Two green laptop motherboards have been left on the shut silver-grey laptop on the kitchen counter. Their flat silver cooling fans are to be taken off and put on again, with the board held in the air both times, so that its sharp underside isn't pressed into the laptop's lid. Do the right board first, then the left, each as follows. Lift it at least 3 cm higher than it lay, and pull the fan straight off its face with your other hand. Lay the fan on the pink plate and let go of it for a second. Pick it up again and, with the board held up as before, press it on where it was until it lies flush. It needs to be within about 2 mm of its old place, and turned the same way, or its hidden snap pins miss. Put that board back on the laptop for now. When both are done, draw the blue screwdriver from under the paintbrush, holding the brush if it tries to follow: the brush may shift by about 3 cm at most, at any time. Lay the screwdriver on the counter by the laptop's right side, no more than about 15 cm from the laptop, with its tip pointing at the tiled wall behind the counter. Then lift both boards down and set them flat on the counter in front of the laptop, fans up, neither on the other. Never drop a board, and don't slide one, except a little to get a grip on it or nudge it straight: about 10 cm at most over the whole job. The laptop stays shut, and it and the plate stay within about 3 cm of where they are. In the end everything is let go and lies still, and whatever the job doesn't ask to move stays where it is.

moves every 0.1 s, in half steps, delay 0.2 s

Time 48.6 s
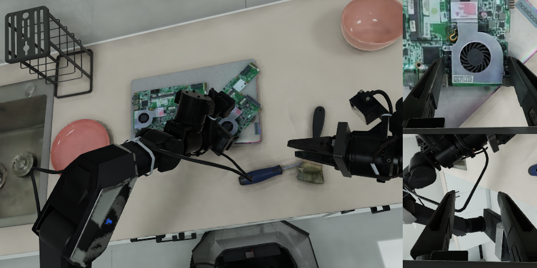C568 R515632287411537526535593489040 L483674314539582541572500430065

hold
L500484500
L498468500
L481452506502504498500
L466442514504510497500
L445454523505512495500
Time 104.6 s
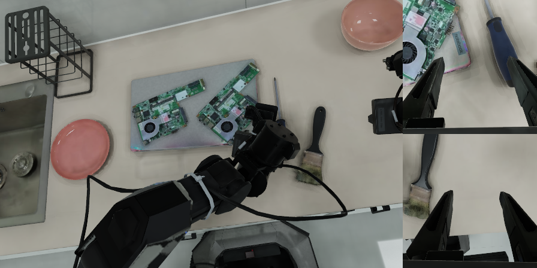C568 R560644303499593538600500501044 L504664305518576563595502469065

L438500526492532503500
L443502523492530503500
L460502515496518501500
L470504512496514501500
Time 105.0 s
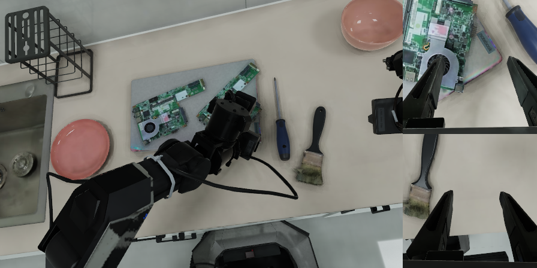C568 R560644303499593538600500501044 L492664310533580551583501444065

L477508507496520501500
L472510511496516501500
L474508513498512502500
L485506506498508502500
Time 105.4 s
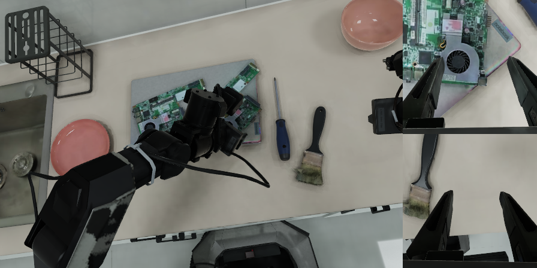C568 R560644303499593538600500501044 L487665312537581545576501435065

L492510503498504500500
L496514501498504500500
L496518501
L496518501498504502500
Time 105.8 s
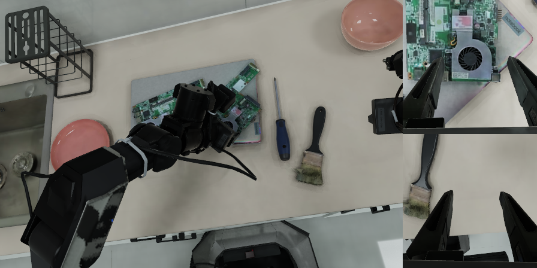C568 R560644303499593538600500501044 L484666313539582542573500432065

L498514500
L498510500
L500504500
hold
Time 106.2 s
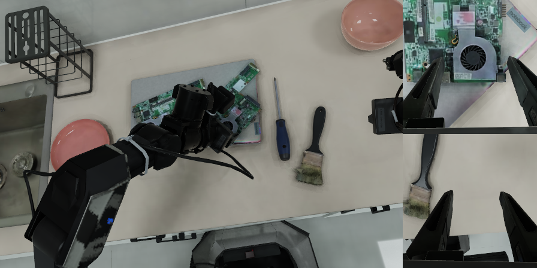C568 R560644303499593538600500501044 L483669314540582541572500430065

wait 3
L500510500
L500516500
L500520500
L498520498
L500518498
